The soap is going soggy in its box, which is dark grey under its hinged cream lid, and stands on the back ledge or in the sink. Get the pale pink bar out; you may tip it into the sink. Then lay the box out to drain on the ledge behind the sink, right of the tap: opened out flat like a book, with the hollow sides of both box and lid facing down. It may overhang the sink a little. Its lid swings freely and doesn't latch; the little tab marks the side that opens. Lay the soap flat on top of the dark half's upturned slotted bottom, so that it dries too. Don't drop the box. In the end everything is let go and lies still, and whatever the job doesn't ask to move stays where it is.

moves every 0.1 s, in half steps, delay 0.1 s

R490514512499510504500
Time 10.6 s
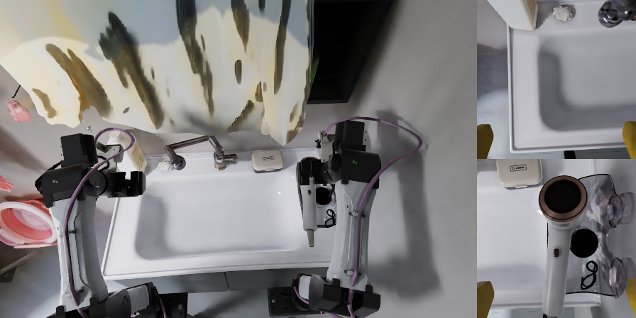C557 R554672350498590543600500503094 L418670342499589546600500501094

R480528524498520509500
R465550541495536515500
R456564557495550519500
R450572570496562523500
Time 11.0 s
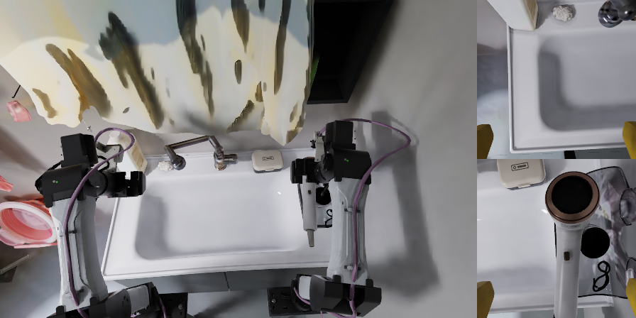C557 R550677352497591540600505496094 L418670342499589546600500501094

R449574578498570525500
R450574582499576527500
R449576585501580526500
R445580585499582529500
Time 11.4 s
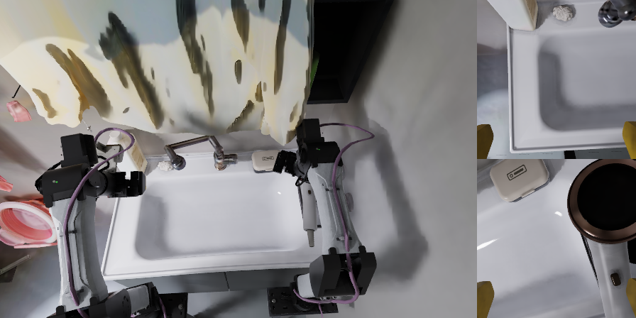C557 R540691362498594535593514467094 L418670342499589546600500501094

R441582586499584529500
R437586587499586529500
R435588587499588529500
R434586592500590531500
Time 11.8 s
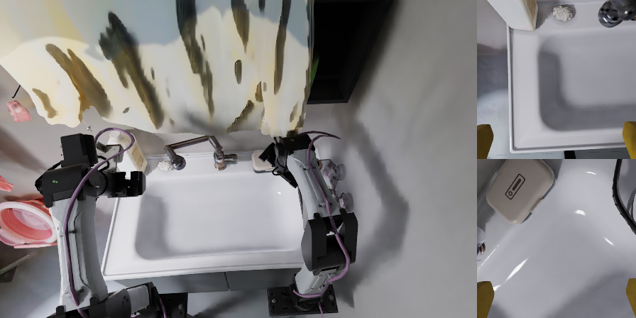C557 R528709375499596529568522430094 L418670342499589546600500501094

R432580596502590532500
R437574601503586530500
R441574598501582528500
R463568594502564522500
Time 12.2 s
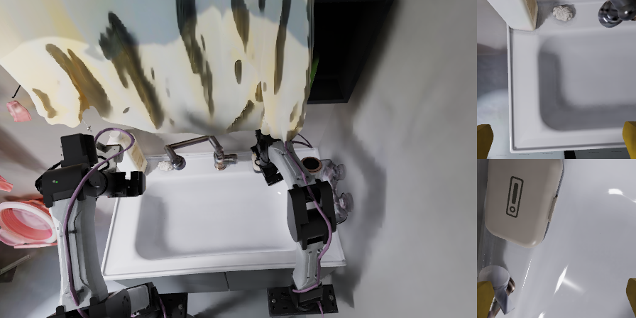C557 R519724389498596527532526409094 L418670342499589546600500501094

R482564589501546518500
R503550573502528512500
R512538563501516508500
R515520540503510504500
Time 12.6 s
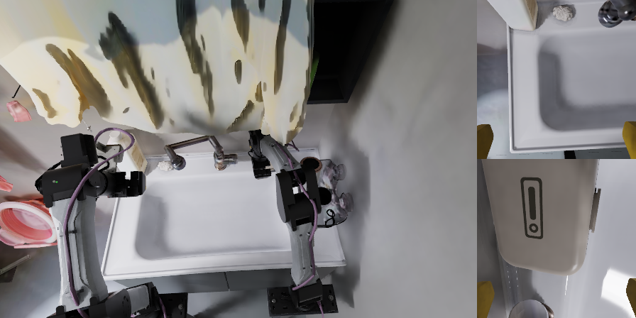C557 R517734401496596527514527405094 L418670342499589546600500501094

R510508523
R501502506
hold
hold
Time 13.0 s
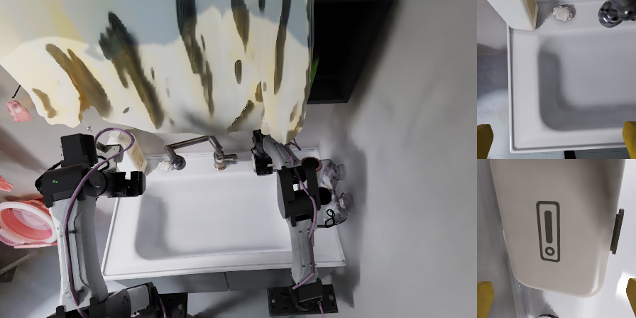C557 R519735403496596528511529405094 L418670342499589546600500501094

hold
hold
hold
hold
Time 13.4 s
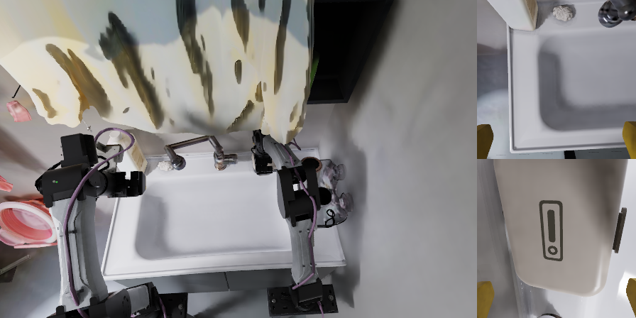C557 R518735404496596529511529405094 L418670342499589546600500501094

R500504498
hold
hold
hold
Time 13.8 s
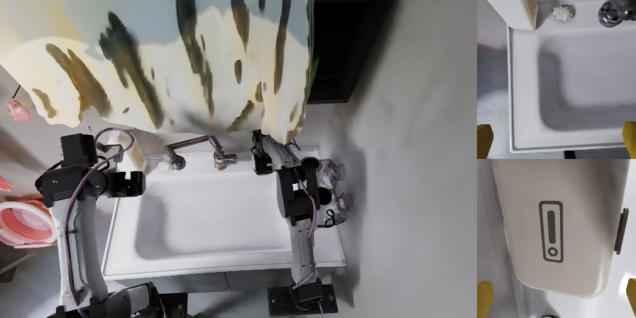C557 R518735404496596529511529405094 L418670342499589546600500501094

hold
R500506502
R501512506498500500500
R501520508
R502528510
R500530510
R498528513
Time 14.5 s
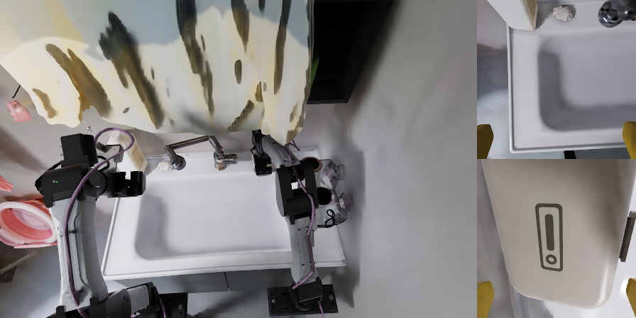C557 R518740404497596526511526404094 L418670342499589546600500501094

R498516513
R499512514
R499512514
R498518513
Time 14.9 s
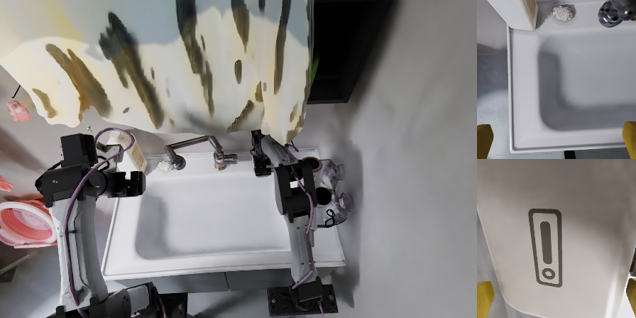C557 R518742405497596526511527404094 L418670342499589546600500501094

R500516510
R500514510
R500514512
R500514510
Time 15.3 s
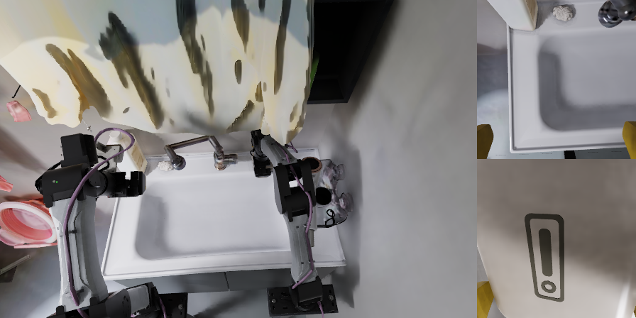C557 R518744406497596527511527404094 L418670342499589546600500501094

R499512508
R501506508
R501502506
R501502506
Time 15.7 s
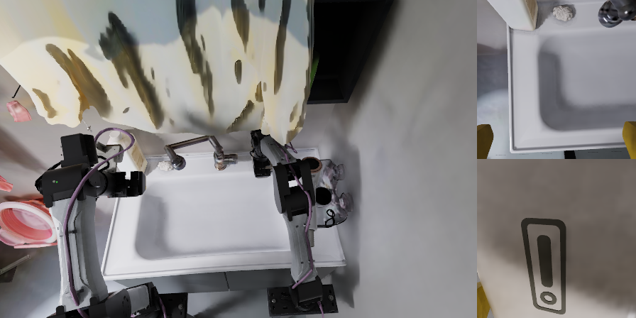C557 R518746406497596527511527404094 L418670342499589546600500501094

R501502506
R501502504
hold
hold
hold
R501502504
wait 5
R500502502500500500478
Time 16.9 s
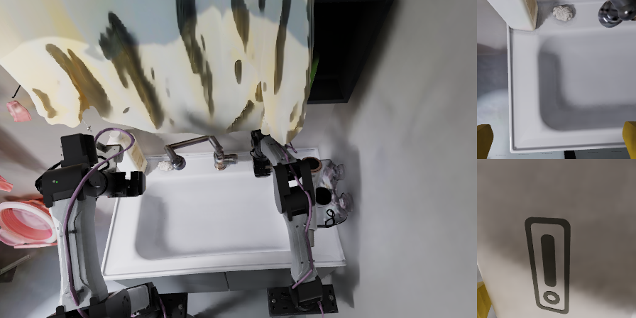C557 R518745407496596527511527404094 L418670342499589546600500501094

R500502502500500498478
R502502498498500498484
R501502496498500498485
R501502496498500498485
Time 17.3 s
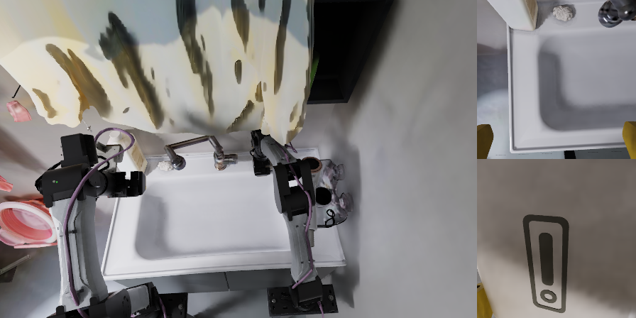C557 R517745408496596528510528405088 L418670342499589546600500501094

R501502496
R501502496
R501502496
R501502496
R501502496
hold
R501502496
hold
R502502498
R502502498
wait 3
R501488492
R499476486
R503462461498494498490
R507446440500488498490
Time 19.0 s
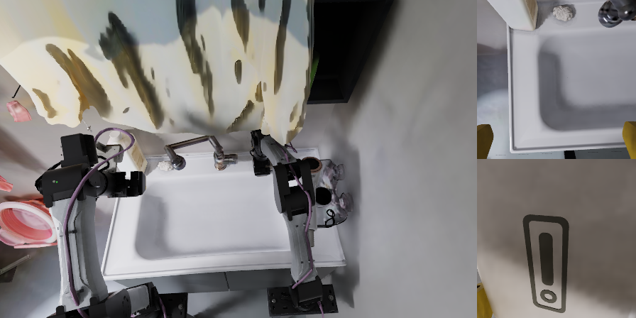C557 R518745407496596528511528405088 L418670342499589546600500501094

R505444406500476498490
R496442389502464500490
R460454395507448503490
R424466406509434506490
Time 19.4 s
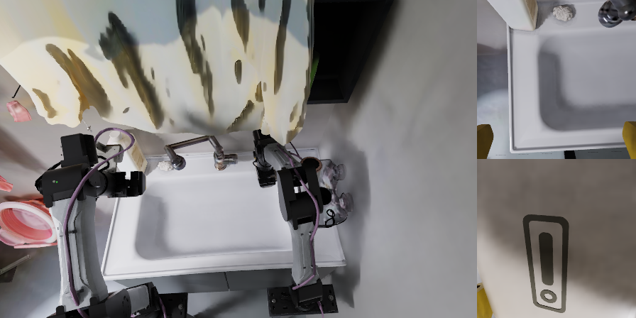C557 R521745388497598518524519405088 L418670342499589546600500501094

R389478425514422512490
R373484430515416514490
R373484430515414514490
R374484432515414516490
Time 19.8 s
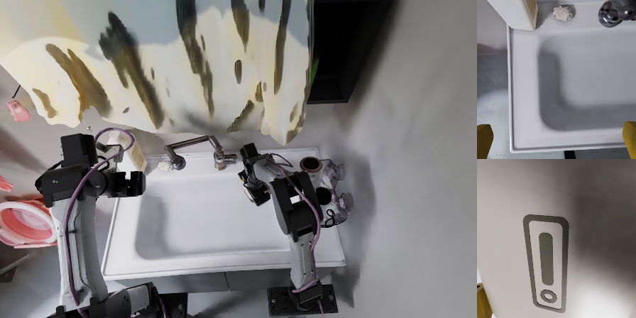C557 R507749373491599513555515418088 L418670342499589546600500501094

R375484429515416516490
R375486428513416518490
R377490427511418518490
R377494427510418519490
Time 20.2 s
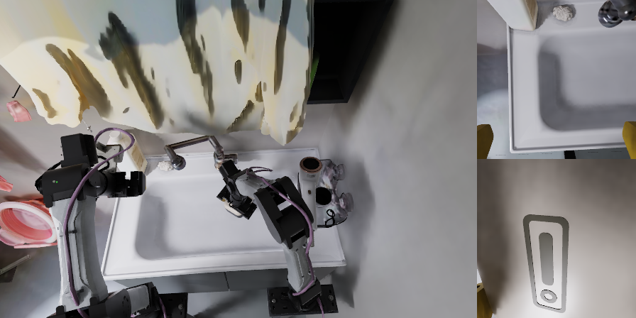C557 R488755357485599506587516453088 L418670342499589546600500501094

R395514440509432517490
R415540449507444515490
R449572467502466512490
R468588483502480512490
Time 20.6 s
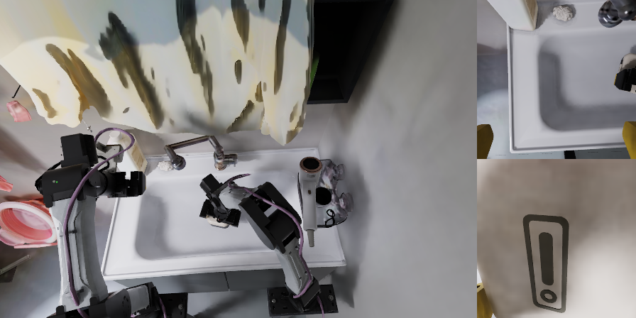C557 R477762347482598501597518483088 L418670342499589546600500501094

R476574500505490513490
R471556507507494515490
R468528514507496517490
R466510514508498519490
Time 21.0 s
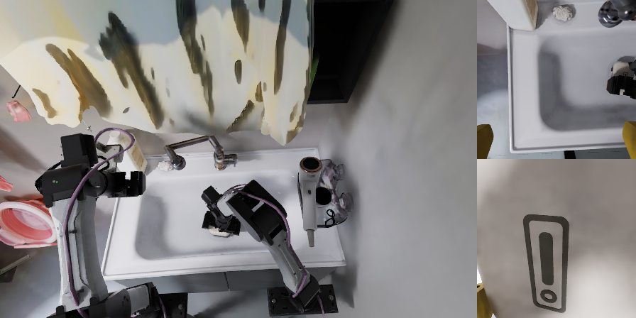C557 R478775345483599499598516485088 L418670342499589546600500501094

R471504509507498517490
R477504506505498513490
R500500500500500500490
R500500500
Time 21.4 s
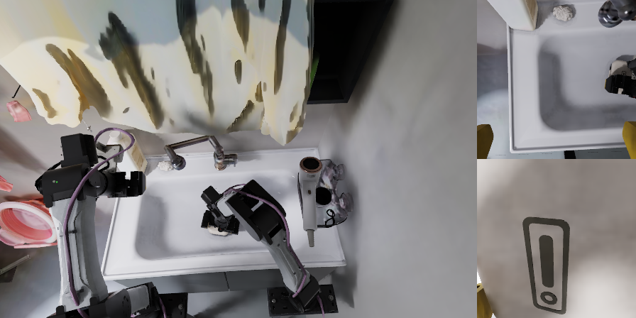C557 R476776346481598501597519486088 L418670342499589546600500501094

hold
hold
hold
hold
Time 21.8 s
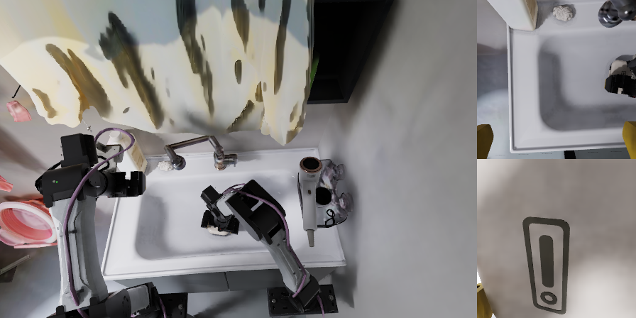C557 R476776346482598500597518486088 L418670342499589546600500501094

R500500500502500502514
R500500500502500502507
R500500500500500502506
hold
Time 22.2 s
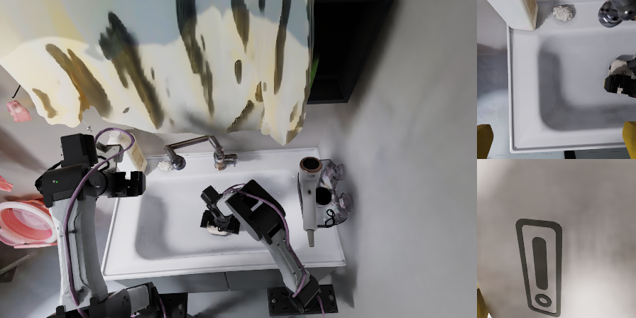C557 R476776347482598500597518486094 L418670342499589546600500501094

hold
hold
hold
hold
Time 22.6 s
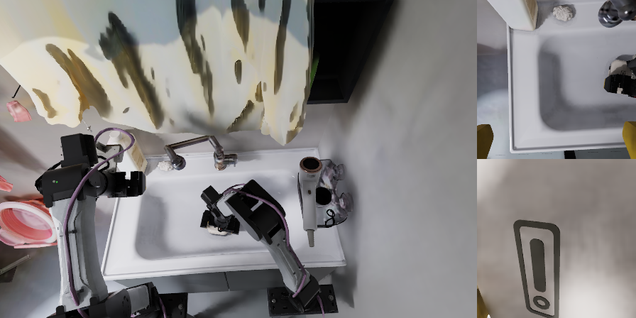C557 R476776347481598501597518486094 L418670342499589546600500501094

R502486498
R504474497
R509452496
R513430495500498500500
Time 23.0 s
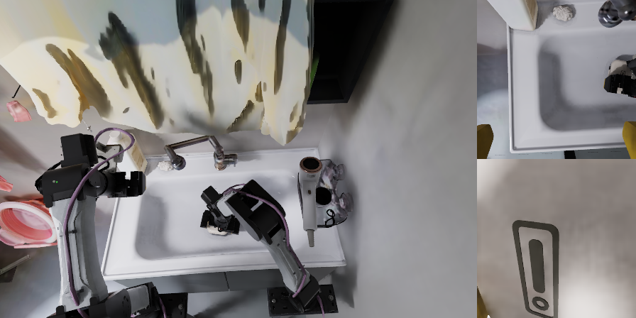C557 R476776347481598501597518486094 L418670342499589546600500501094

R527404503506488499500 L513518516495502497500
R537388515510478500500 L529536533491504496500
R564378525518464499500 L553568555482508493500
R582376528522452496500 L568588569478508492500
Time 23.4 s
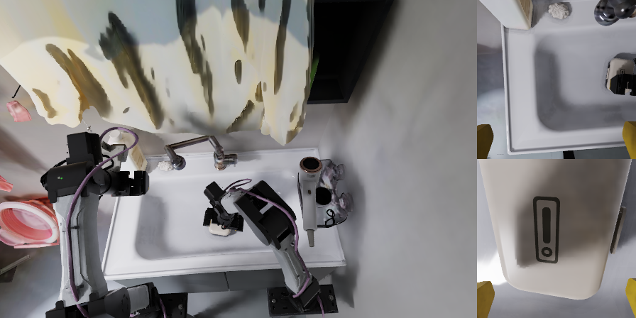C557 R481765347482598502598518492094 L421673344502590543600499498094

R596378523523442492500 L580600569478506492500
R597380521523434490500 L585602564479504494500
R597384519522432488500 L593602550481502497500
R596386515522430488500 L595604541482502499500
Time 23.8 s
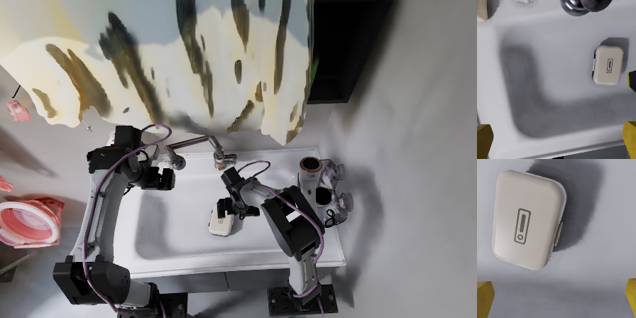C557 R496748352483598509597515517094 L435691353508596528599494489094

R594390511522430488500 L596606527480500502500
R589390510523430490500 L597608517480500504500
R573402509519438492500 L596610503481500506500
R555410510517446495500 L596612490481500508500
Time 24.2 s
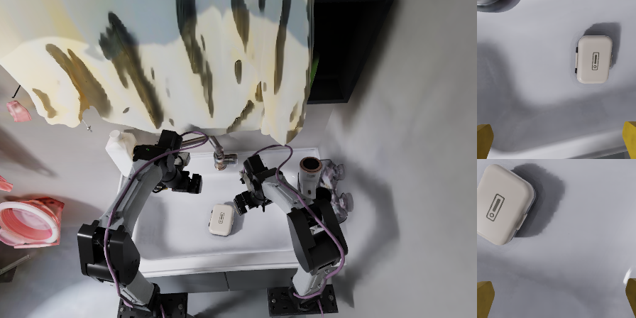C557 R512735356486598514589507545094 L452709356509599515598493484094

R526432507514460497500 L592612479481500510500
R507450503510474500500 L588614470482500513500
R496462499507484503500 L571614467486500513500
R492464503507492505500 L559614465488498512500
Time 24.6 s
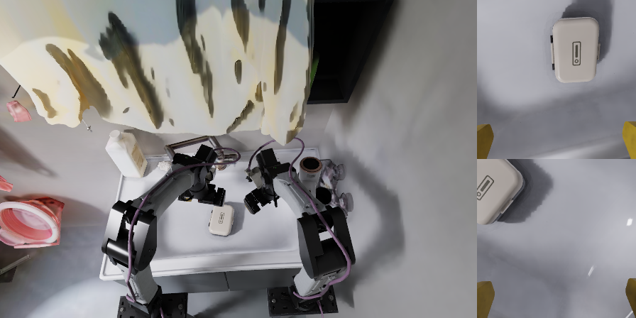C557 R518729356487598514580502560094 L471730351504600502597496477094

R491462506509494506500 L532614478494496509500
R491462508509496506500 L517614491497494507500
R491466508509498506500 L502612502501492506500
R491476506505500505500 L501610506503494504500
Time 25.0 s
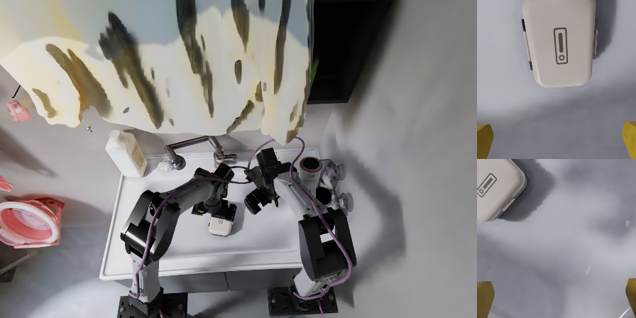C557 R518727357486598516579501562094 L475746347501600497597499477094

R494492501 L499592508504496501500
L499578508
R500504498 L499546508
L499524508
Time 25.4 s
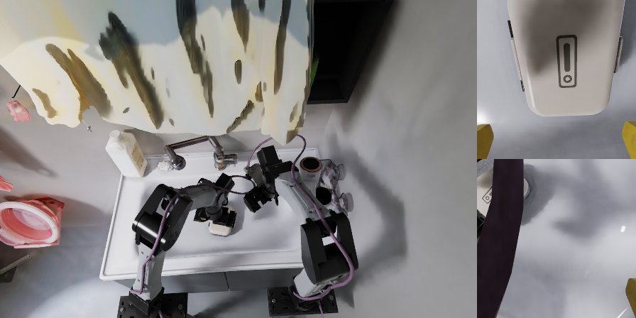C557 R517724357484597518578501562094 L475760347501600498598499478094

L496510503
L495508497
L493508493497496505500
L490508492495496507500
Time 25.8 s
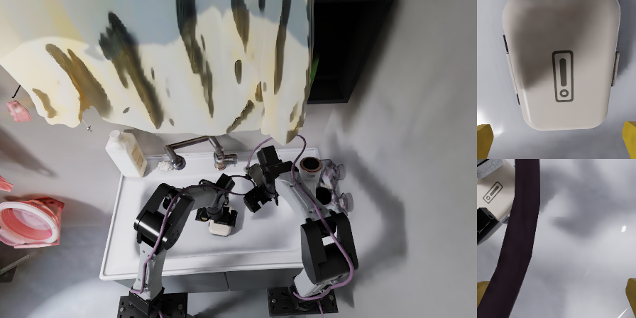C557 R517724357484597518578501562094 L476761348502600501598498478094

L490508492495498507500
L492506491497498505500
L495500495
L497498496
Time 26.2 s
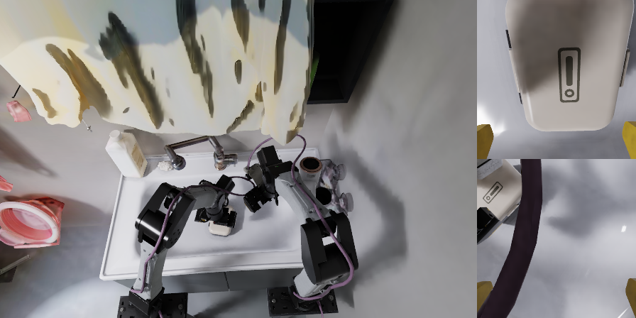C557 R517724357484597518578501562094 L475763348500600500598500479094

L497498496
hold
hold
hold
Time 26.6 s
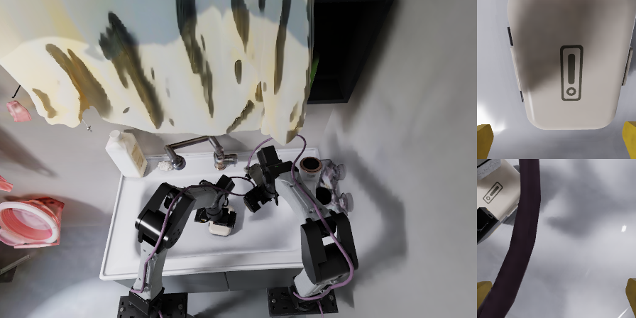C557 R517724357484597518579501562094 L475762347500600499598500480094

hold
L504502499
L508506497
L511510496498498500500
L515516493
L513524495
L512528500
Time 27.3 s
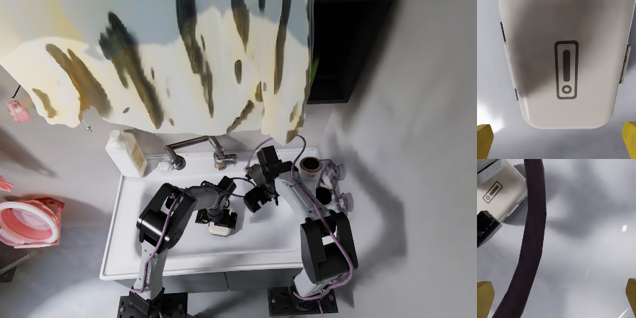C557 R517725357484597517579502562094 L476763346499600498598501480094

L509534504
L510536508
L510528508
L509528506
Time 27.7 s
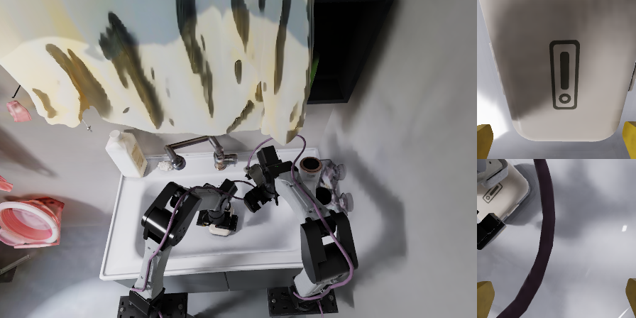C557 R517725357484597517579502562094 L476768345498600497598501481094

L507526507
L507528505
L505528503
L504526501
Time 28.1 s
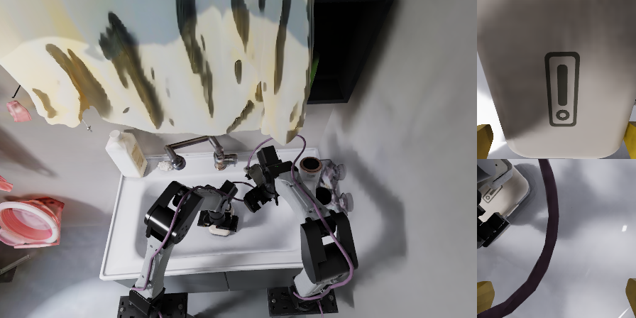C557 R517725357484597517579502562094 L477771346499600498598501481094

L504526501
L504526501
L505522503
L505516503
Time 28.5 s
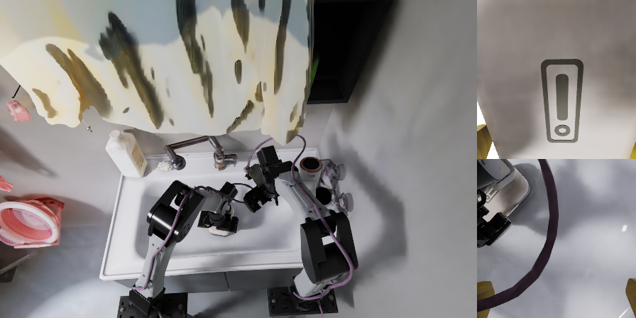C557 R517725357484597517579502562094 L476774346499600498598501481094

L505510503
L505508503
L504508501
L504508501
